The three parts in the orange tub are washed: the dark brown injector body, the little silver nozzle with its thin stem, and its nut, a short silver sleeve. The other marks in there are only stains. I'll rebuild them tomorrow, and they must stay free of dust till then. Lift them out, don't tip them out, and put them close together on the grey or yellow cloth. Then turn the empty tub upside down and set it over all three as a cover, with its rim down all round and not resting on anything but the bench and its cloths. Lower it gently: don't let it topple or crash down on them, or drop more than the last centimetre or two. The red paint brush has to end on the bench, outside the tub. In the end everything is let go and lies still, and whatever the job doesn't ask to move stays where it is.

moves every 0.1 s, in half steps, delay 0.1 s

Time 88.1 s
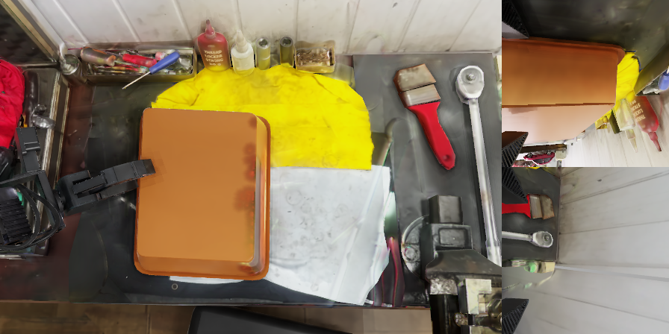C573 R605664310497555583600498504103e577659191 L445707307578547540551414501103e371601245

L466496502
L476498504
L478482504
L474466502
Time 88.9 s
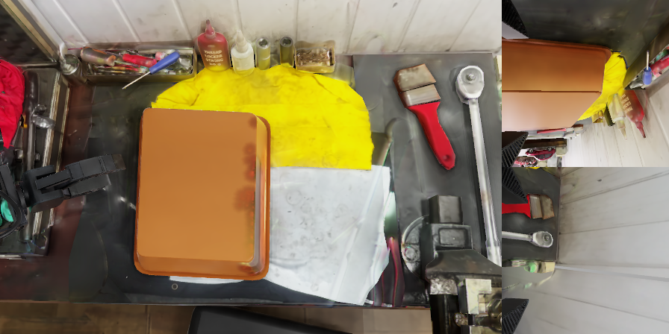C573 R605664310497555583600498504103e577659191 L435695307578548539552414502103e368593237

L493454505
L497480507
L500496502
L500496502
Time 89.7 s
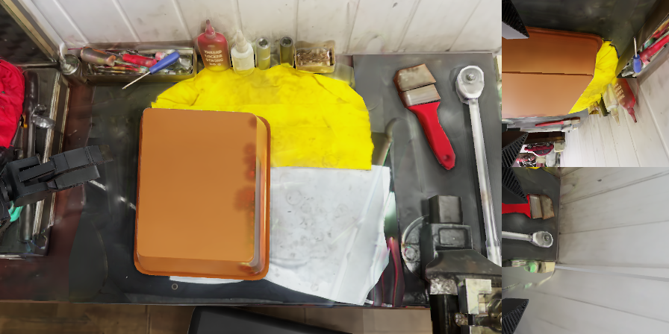C573 R605664310497555583600498504103e577659191 L433688307578548540552414501103e367589232

hold
hold
hold
hold
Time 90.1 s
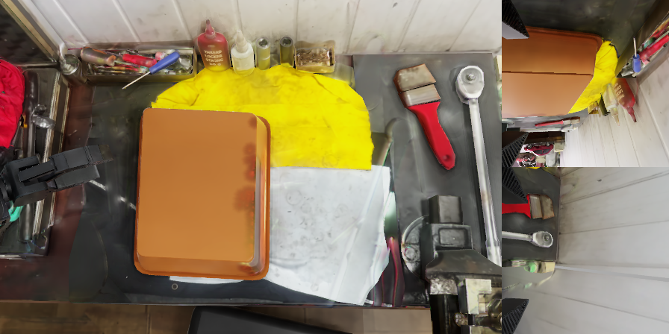C573 R605664310497555583600498504103e577659191 L433688308578548540552414501103e367589232

hold
hold
hold
hold
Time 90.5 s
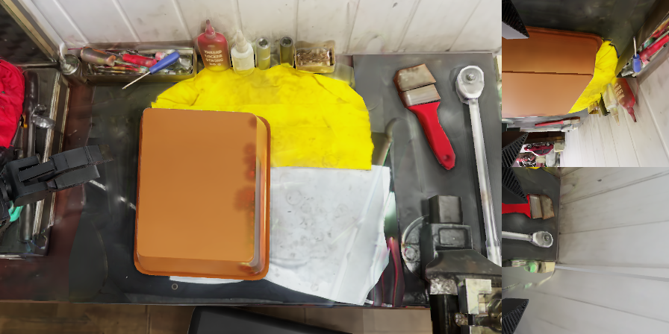C573 R605664310497555583600498504103e577659191 L433688308578548540552414501103e367589232

done
